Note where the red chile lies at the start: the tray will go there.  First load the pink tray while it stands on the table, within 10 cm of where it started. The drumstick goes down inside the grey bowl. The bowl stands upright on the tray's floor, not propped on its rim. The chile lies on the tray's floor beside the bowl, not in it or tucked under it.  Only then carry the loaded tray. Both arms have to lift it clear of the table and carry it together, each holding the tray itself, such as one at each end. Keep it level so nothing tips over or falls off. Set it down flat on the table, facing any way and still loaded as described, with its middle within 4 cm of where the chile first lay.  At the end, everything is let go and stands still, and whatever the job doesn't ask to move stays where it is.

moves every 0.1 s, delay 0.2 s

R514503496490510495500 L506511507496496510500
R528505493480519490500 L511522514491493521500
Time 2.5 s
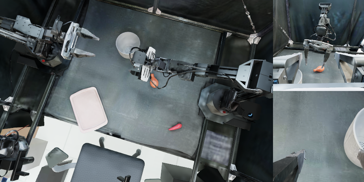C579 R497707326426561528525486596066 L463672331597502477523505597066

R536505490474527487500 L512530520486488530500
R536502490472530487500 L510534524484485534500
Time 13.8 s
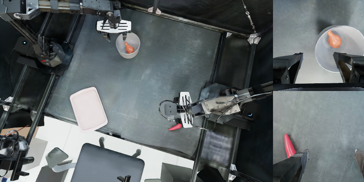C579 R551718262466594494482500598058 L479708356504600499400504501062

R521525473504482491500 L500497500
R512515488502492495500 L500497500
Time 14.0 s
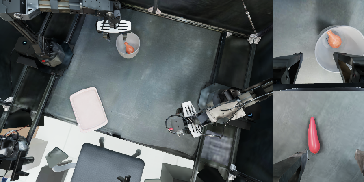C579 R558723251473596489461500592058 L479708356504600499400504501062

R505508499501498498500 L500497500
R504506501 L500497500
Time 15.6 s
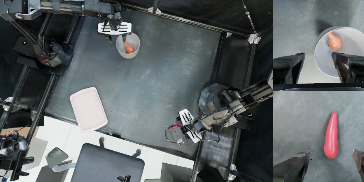C579 R557735249476596489459501591048 L480716357504600500400504500053

R504515503501500499460 L495513500500500501460
R505509503501500498469 L495507500500500502463
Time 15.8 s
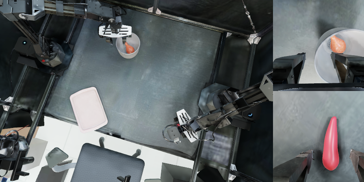C579 R556740249476596489459501591032 L480720356504600500400504500037

R505507503501500498482 L494506500500500502482
R503485502501500499482 L496484500500500501500
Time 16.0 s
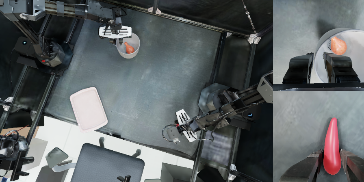C579 R556740249476596489459500591020 L480721357504600500400504500005

R499463500500500500482 L499462500500500499500
R474457502 L483459489500502499500
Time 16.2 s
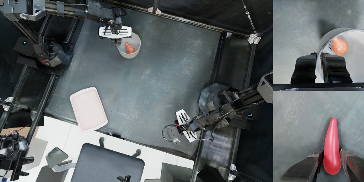C579 R557737249476597489459500591020 L479719356503600500400503500005

R451462504500500500490 L468467477500503500496
R434474509502500498490 L456481467500509501496
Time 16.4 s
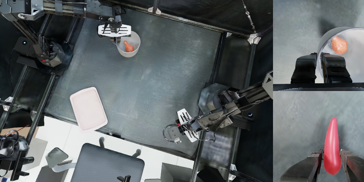C579 R554731249476596489458500591020 L478713356504600500400504500005

R427483509503498497490 L451491463500515502496
R425491509504495497490 L450497464500517501496
